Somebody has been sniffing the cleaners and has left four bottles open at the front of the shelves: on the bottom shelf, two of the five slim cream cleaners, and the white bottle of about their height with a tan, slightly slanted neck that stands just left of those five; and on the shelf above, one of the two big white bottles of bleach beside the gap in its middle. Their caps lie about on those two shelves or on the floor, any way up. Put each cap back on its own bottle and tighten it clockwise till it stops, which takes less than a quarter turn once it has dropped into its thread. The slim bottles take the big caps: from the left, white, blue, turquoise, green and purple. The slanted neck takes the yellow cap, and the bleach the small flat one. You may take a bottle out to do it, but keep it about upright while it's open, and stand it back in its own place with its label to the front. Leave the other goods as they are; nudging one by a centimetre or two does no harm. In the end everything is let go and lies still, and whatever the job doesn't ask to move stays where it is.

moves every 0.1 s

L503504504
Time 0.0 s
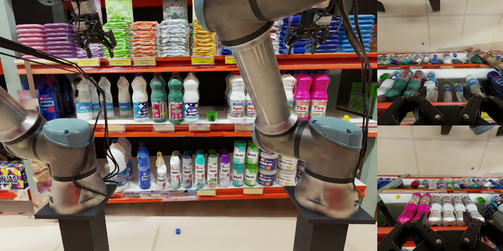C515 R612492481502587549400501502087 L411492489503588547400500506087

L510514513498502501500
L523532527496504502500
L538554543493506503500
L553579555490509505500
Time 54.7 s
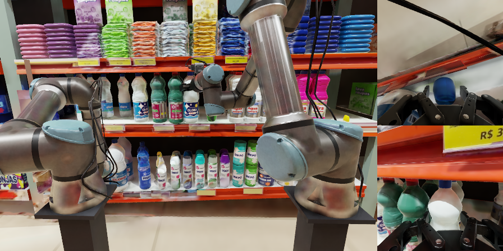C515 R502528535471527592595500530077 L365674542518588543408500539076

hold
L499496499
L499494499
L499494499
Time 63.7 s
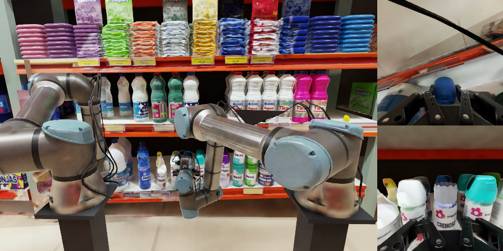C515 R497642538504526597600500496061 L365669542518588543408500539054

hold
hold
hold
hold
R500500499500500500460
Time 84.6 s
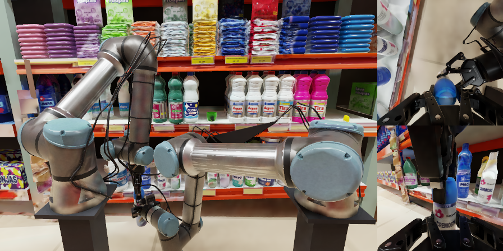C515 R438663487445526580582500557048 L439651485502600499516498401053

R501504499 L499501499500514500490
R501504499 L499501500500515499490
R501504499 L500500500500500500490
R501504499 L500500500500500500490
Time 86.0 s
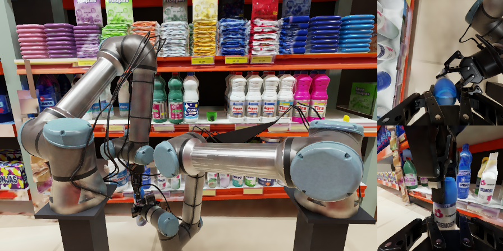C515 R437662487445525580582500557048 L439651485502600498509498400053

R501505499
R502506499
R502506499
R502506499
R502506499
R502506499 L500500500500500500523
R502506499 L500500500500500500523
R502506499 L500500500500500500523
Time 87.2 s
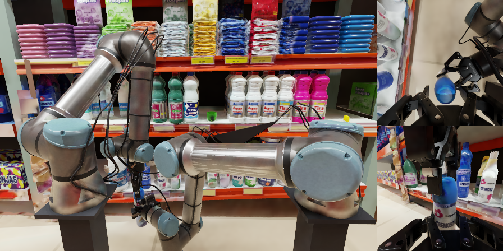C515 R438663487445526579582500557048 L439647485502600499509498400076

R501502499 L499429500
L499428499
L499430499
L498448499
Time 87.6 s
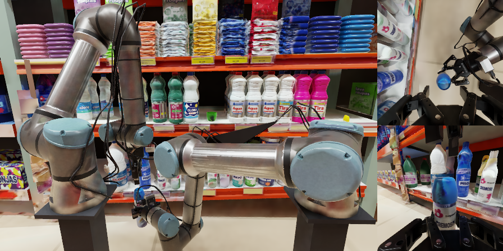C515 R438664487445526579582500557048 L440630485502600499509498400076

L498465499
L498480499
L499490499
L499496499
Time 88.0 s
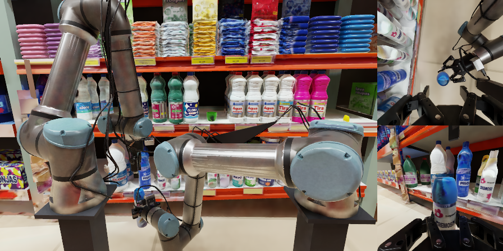C515 R438664487445526579582500557048 L439623485502600499509498400076

L499498499
hold
hold
hold
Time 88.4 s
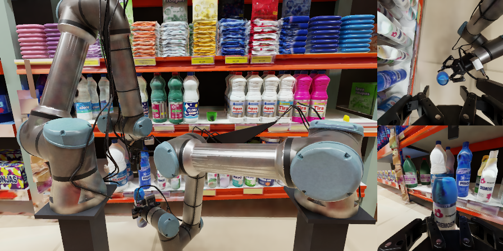C515 R438664487445526579582500557048 L439623485502600499509498400076

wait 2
R513484514501506501490
R546449540502519501490
R582414561503532501490
R576421556503529501490
R578422549503529501490
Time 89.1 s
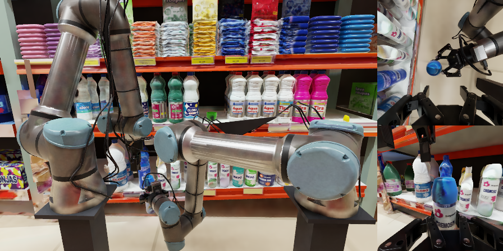C515 R452649498461524589592499540048 L439623485502600499509498400076

R555447531502519501490
R537465519501513501490
R521480511501507500490
R511490506500504500490
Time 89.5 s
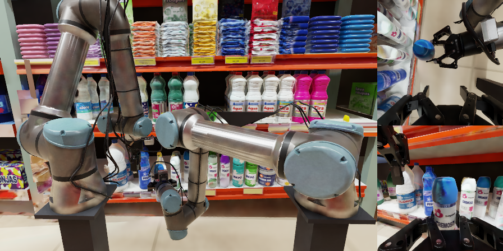C515 R462639503473523593596499528048 L439623485502600499509498400076

R506495503
R503497502
R501498501
R500499501
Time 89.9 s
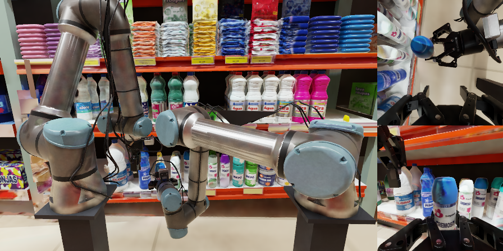C515 R463638504474523594596499526048 L439623485502600499509498400076

hold
hold
R532489519500509500490
R596466548500526500490
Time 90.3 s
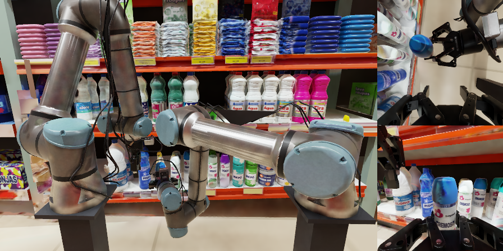C515 R465637505477523594597499524048 L439623485502600498509498400076

R595466547500526500490
R616458550501531500490
R586468534501523500490
R560478521501516500490
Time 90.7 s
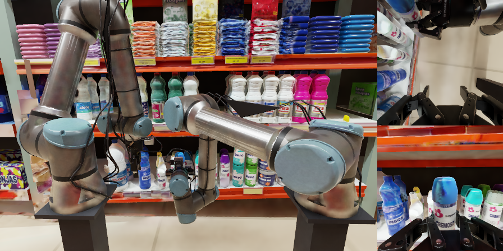C515 R490629517499523597600499501048 L439623485502600498509498400076

R535487511500509500490
R517494505500504500490
R508497502
R503499501
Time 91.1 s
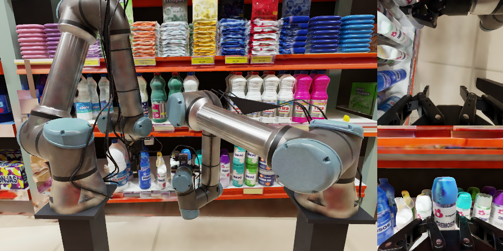C515 R496626519504523597600499496048 L439623485502600498509498400076

hold
hold
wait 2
R498510512
R498532538499500501490
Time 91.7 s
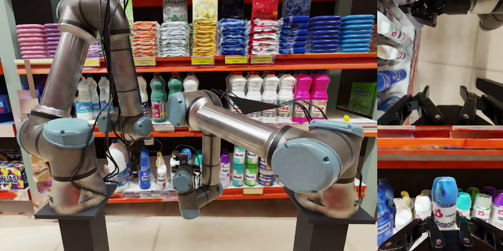C515 R496626520504523597600499496048 L439623485502600498509498400076

R501553564
R504559570
R505548556
R504532537
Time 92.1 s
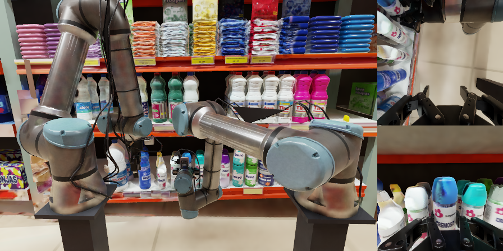C515 R497638534504523597600500496048 L439623485502600498509498400076

R503519520
R502510510
R501506504
R501504502
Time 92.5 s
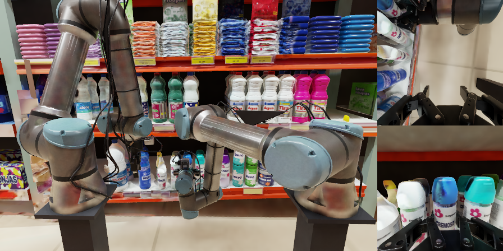C515 R497641538504524597600500496048 L439623485502600498509498400076

R501503500
R500502500
hold
hold
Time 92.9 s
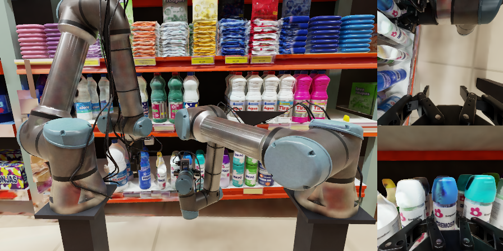C515 R497642538504524597600500496048 L439623485502600498509498400076

R500500499499500500514 L500500500500500500485
R500500499499500500514 L500500500500500500485
R500500499499500500514 L500500500500500500485
R500500499500500500514
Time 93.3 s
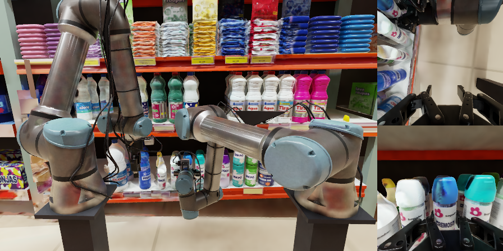C515 R497642538504525597600500495055 L439623485502600498509498400063

R500499500500500500513
R499498500
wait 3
R499494498
R499480493501499501500
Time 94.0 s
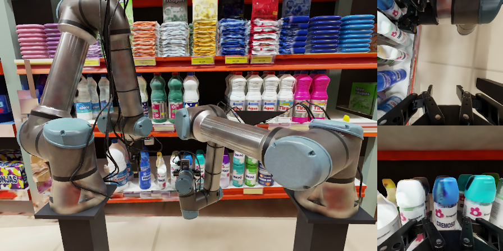C515 R497641538504524597600500496062 L439623485502600499509498400061

R499460484502497501500
R500436473504495501500
R501413461505493502500
R505395449507492502500
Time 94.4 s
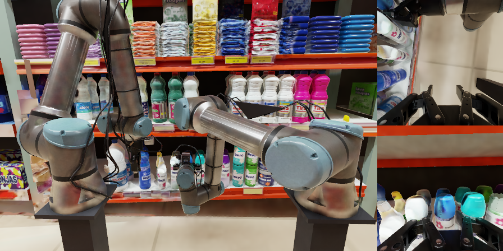C515 R497627532501521598600501499062 L439623485502600499509498400061

R509382438507491503500
R509407449506493502500
R513406444506493502500
R516408441506493502500
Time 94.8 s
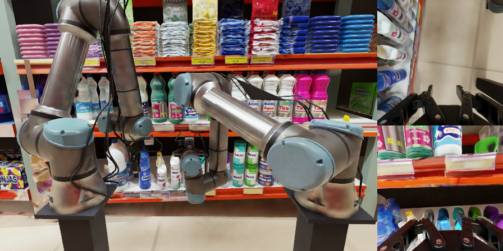C515 R499602519494516599600503505062 L439623485502600499509498400061

R519408439506493502500
R520416441506493502500
R517434452504495501500
R512457467503496501500
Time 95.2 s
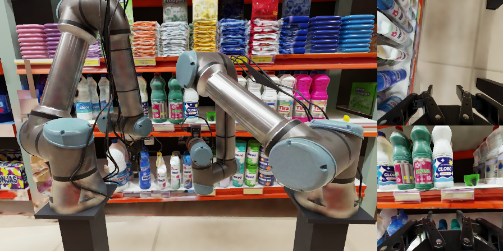C515 R503582506489511599599504511062 L439623485502600499509498400061

R507475480
R504488490
R502495495
R501498498
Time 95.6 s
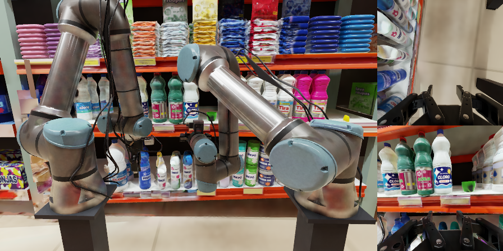C515 R505577502487510599599505512062 L439623485502600499509498400061

hold
hold
R507495508
R526480525501500499500
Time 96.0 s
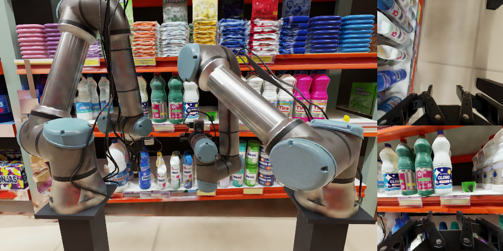C515 R505577502487510599599505513062 L439623485502600499509498400061

R551461544502500498500
R575445556504500497500
R587437556505500496500
R579444544505500496500
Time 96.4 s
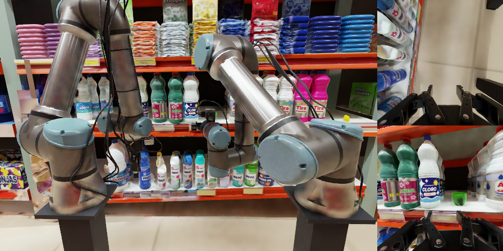C515 R520566514487507599599502513062 L439623485502600499509498400061

R558460529504500497500
R536476516502500498500
R519488508
R509494504
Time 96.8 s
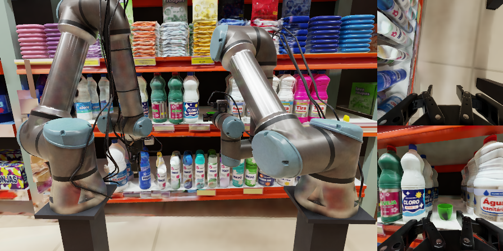C515 R531558519487505599599500513062 L439623485502600499509498400061

R504498502
R502499502
hold
hold
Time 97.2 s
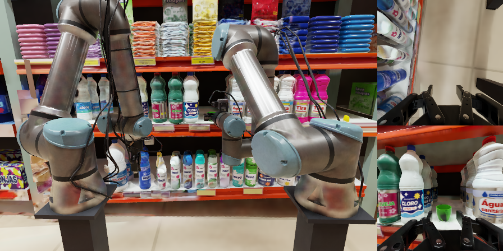C515 R532557520487505599599500513062 L439623485502600499509498400061

hold
hold
hold
R500500500500500500515
R500500500500500500515
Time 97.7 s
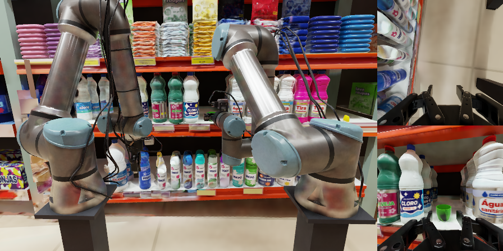C515 R532557520487506599599500513062 L439623485502600499509498400061

R500500499500500500515
R500500499500500500515
hold
hold
